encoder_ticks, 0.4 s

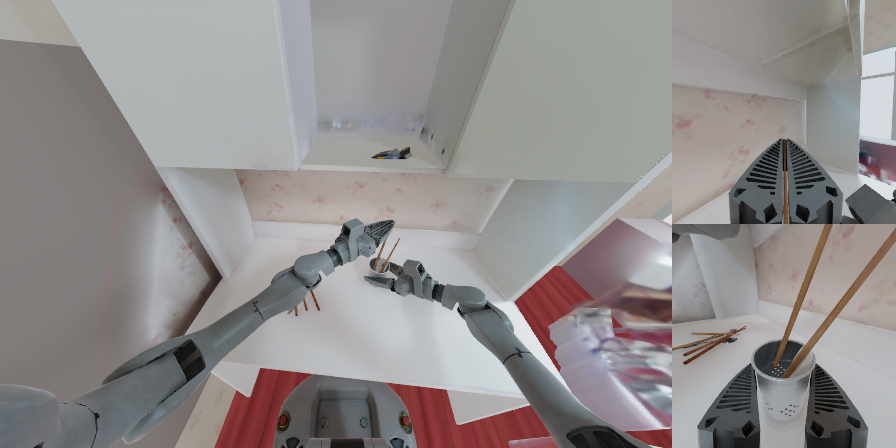R joints -60 -25 -3 -86 10 -1 45, 546 -131 56, 63 68 -37, 73 -68 0, 100. L joints 35 28 46 -96 -31 -6 -11, 574 -166 281, 58 -82 5, -82 -58 1, 4. Base. Camera 55 23 699, 78 1 -63, 0 -100 -1
1370,1758,2017,1071,2158,2042,2554,100,2451,2366,2572,950,1701,1983,1918,4,0,0,2048

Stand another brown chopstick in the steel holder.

1370,1758,2017,1071,2158,2042,2554,95,2459,2350,2577,1007,1714,1937,1902,0,0,0,2048
